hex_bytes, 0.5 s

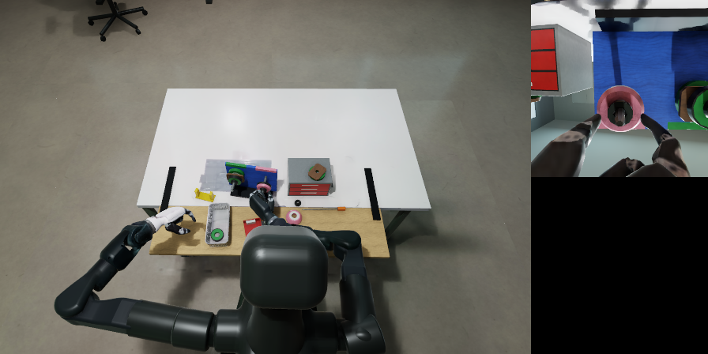R -27 1129 636, 19 21 96, -98 0 20, 43, tips 8 85 175, 8 147 189, -5 90 119, -23 94 124, -42 95 121. L -294 1084 470, 47 87 -17, 29 4 96, 37, tips -14 107 165, -14 168 173, 1 110 113, 22 112 112, 38 116 113. Camera 1257, -1 85 53, 100 1 0

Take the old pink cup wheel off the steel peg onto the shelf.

7D780B8767F77ED80AAEC80081C7F98037CF7FB8008008008008008008008008008008008008008008008CB800800800800800800800800800800800800800800800
